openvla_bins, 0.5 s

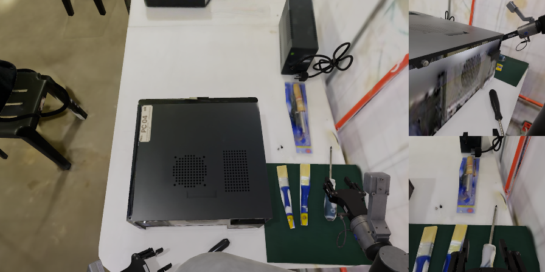R 372 128 756, 1 -52 85, 100 1 0, 47. L -110 321 703, 82 -28 50, 54 67 -51, 39. Camera 831, 0 -43 -90

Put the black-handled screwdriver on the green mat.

128 128 128 128 128 128 169 168 134 130 150 121 127 138
